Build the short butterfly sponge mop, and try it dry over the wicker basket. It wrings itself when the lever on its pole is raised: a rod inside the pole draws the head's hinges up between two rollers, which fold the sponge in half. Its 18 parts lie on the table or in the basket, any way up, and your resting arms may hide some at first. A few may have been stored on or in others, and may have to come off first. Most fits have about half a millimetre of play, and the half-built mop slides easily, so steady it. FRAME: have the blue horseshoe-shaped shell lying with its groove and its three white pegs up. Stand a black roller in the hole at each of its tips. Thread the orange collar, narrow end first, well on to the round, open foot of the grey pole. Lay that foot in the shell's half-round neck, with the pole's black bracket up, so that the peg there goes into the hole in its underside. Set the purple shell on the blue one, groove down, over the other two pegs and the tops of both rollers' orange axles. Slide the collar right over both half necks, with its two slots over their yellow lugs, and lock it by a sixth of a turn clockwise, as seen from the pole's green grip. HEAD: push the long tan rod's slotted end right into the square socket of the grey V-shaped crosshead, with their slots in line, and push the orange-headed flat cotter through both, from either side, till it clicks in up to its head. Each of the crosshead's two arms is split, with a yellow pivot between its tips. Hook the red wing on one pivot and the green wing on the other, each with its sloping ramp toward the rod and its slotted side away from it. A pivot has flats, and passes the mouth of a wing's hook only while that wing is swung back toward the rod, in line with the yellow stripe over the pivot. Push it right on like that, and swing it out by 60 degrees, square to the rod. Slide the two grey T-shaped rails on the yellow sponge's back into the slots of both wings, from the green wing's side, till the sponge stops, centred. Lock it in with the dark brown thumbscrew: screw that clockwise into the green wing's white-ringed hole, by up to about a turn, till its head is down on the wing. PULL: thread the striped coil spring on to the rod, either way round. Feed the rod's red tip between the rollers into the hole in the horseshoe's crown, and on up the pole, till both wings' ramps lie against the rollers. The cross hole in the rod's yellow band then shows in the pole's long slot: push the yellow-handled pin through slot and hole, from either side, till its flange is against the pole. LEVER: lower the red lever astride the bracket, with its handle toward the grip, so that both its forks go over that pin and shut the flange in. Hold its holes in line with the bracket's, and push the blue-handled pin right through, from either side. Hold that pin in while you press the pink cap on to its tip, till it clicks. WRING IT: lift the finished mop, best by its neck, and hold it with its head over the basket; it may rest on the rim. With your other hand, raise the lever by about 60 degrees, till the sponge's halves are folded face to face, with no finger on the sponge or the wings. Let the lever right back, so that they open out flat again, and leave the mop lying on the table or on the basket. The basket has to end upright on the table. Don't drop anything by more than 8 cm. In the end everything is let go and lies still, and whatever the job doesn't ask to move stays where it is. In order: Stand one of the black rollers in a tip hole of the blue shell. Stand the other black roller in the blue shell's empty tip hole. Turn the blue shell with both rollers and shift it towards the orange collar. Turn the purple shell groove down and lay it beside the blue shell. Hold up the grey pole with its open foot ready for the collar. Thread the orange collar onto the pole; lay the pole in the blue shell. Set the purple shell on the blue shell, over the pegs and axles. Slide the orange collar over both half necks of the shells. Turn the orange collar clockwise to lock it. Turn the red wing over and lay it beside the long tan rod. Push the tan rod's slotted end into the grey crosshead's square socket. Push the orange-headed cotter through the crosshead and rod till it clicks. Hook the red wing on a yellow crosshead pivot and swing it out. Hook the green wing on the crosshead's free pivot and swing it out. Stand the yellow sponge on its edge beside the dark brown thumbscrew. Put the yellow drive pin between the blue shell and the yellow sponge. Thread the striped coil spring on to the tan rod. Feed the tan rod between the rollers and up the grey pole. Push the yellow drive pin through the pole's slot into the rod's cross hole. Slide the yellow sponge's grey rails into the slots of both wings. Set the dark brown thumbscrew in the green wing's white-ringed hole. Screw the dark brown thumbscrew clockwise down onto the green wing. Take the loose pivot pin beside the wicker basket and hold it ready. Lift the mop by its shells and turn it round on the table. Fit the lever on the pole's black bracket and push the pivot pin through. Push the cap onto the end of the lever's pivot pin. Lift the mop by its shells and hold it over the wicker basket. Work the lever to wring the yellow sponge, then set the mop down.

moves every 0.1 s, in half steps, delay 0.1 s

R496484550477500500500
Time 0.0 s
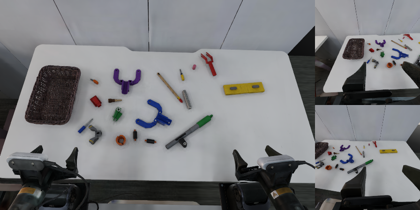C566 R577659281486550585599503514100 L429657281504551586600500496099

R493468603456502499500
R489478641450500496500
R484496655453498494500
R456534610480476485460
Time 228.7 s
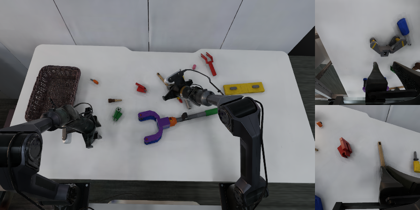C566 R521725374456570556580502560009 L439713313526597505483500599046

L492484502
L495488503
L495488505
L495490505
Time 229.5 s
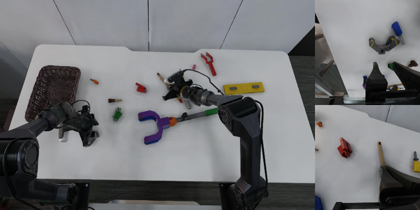C566 R521725374456570556580502560009 L439711313525597505482500598046

hold
L494522500502494500500
L488538501502488500500
L487546499500488500500
L493548498498490500500
L499542496498494500500
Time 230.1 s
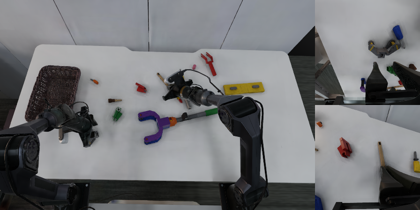C566 R521725374456570556580502560009 L437715314525597508477498597046

L503538495
L502530493
L504528493
L506528492
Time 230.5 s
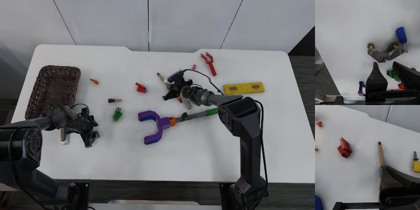C566 R521725374456570556580502560009 L437719315525597508476498597046

L506528492
L508528490
L506528490
L506522490
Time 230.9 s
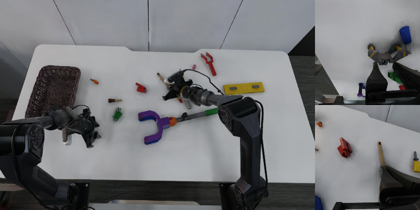C566 R521725374456570556580502560009 L437722315525596508475498597046

L504516491
L503512489
L501512489
L501512489
L501512489
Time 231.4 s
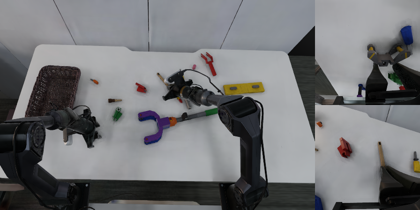C566 R521725374456570556580502560009 L437723315525597508475498597046

L502510491
L502506493
L501502498
hold
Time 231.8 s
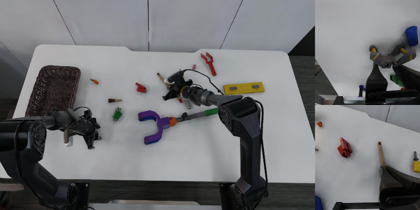C566 R521725374456570556580502560009 L438724314525597507475499597046

hold
L500500500500500500460
L500500500500500500460
L500500500500500500470
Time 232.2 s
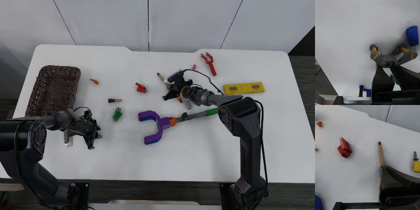C566 R521725374456570556580502560009 L438724314525597507475499597026

L500500500500500500481
L500500500500500500481
L500500500500500500481
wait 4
L500478500
L500454498
L527454485500510500490
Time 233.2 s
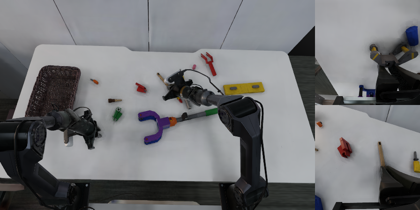C566 R521725374456570556580502560009 L438723313525597507475499597021

L553462472500522500490
L557476473502522500490
L561486466500524498490
L566494460500526498490
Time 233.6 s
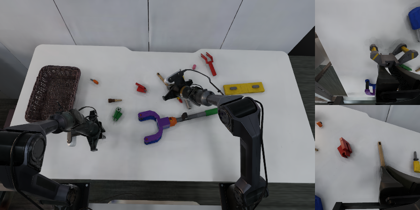C566 R521725374456570556580502560009 L445718310525597505485499599021

L569496462500526500490
L571496461502526500490
L570496466504524499490
L565496471504522499490
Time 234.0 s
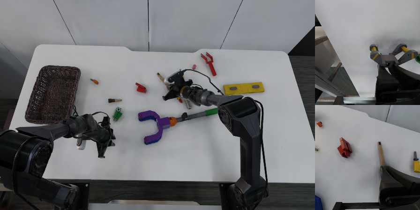C566 R521725374456570556580502560009 L457719302525597498503501600021

L545494482504514499490
L540494486501510498490
L536496489501510498490
L536496489502510500490
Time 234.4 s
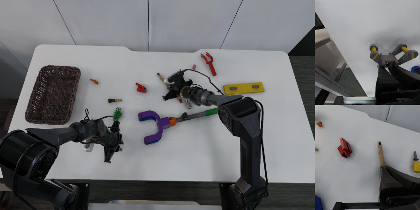C566 R521725374456570556580502560009 L465719297525597496513500599021

L533496493504508499490
L529496499504506499490
L523496502504506499490
L521496503
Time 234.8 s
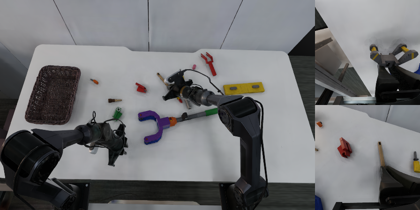C566 R521725374456570556580502560009 L470719294525597495519501598021

L519496501502504500490
L519496501502506500490
L517496504502506500490
L512496507
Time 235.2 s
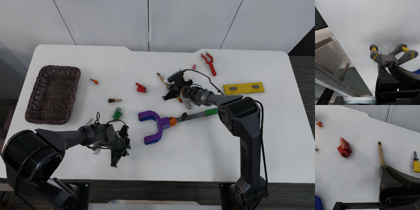C566 R521725374456570556580502560009 L473719293525597494521501598021

L508496508
L504496509
L504496509
L504496507
L504496507
L504498507
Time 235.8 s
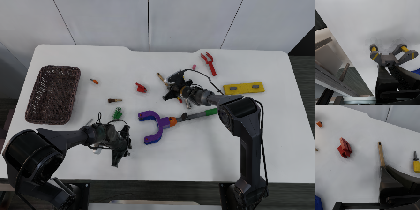C566 R521725374456570556580502560009 L473719294525597494522500598021

L503498505
hold
hold
hold
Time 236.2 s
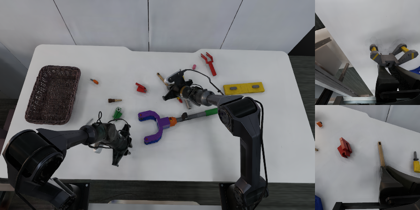C566 R521725374456570556580502560009 L474718294525597495522499598021

hold
L500508498
L500516498
L501520498
L501520498500502500490
L501516496
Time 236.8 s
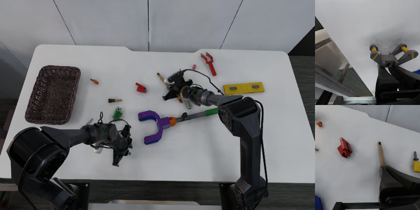C566 R521725374456570556580502560009 L474720294525597494523500597021

L499516496
L499516496
L499516496
L497510497
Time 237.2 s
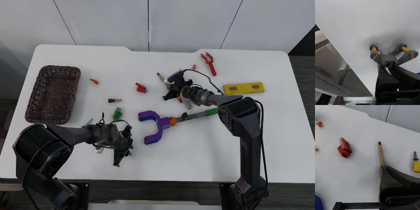C566 R521725374456570556580502560009 L475723294525597494524500597021

L497506495
L496504493
L496504493
L494504493
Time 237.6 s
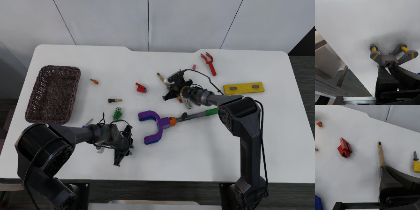C566 R521725374456570556580502560009 L475723295525597495524499597021

L497504495
L497502497
hold
hold
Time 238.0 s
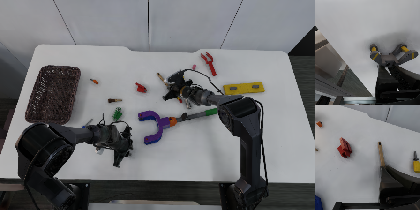C566 R521725374456570556580502560009 L474724294525597494523500597021

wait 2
R502472500
R501442498
R501446498
R500464500
